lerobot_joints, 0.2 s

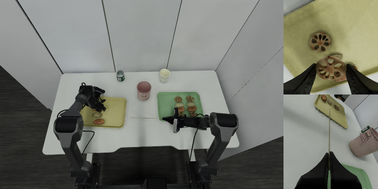R joints -6 114 -32 -81 -64 -28, 294 -136 67, 32 86 -39, 80 -2 60, 1. L joints -2 110 -75 0 59 27, 365 291 72, 1 -1 -100, -49 -87 0, 54. Camera -96 30 1034, 50 -2 -86, -2 -100 2
{"right_j1.pos": -5.6, "right_j2.pos": 114.4, "right_j3.pos": -31.8, "right_j4.pos": -80.7, "right_j5.pos": -64.1, "right_j6.pos": -27.7, "right_grip.pos": 1, "left_j1.pos": -2.4, "left_j2.pos": 109.9, "left_j3.pos": -75.2, "left_j4.pos": 0.4, "left_j5.pos": 58.5, "left_j6.pos": 27.2, "left_grip.pos": 54}

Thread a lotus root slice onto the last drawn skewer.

{"right_j1.pos": -5.6, "right_j2.pos": 114.4, "right_j3.pos": -31.8, "right_j4.pos": -80.7, "right_j5.pos": -64.1, "right_j6.pos": -27.7, "right_grip.pos": 0, "left_j1.pos": -6.0, "left_j2.pos": 107.9, "left_j3.pos": -73.7, "left_j4.pos": 0.5, "left_j5.pos": 58.6, "left_j6.pos": 36.4, "left_grip.pos": 52}
